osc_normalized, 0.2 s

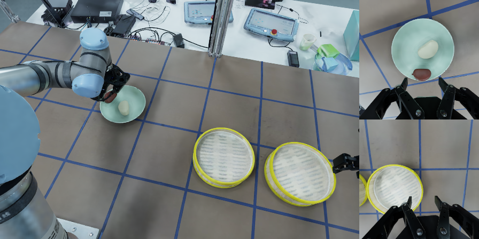R 459 -491 124, 0 0 -100, 1 -100 0, 70. L 614 404 72, 9 19 -98, -97 25 -4, 88. Camera 154 -10 785, 49 11 -87, 23 -97 1

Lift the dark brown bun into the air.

[0.000, 0.000, 0.000, 0.000, 0.000, 0.000, -0.59, -0.004, 0.001, 0.003, 0.000, 0.000, 0.000, -1.00]
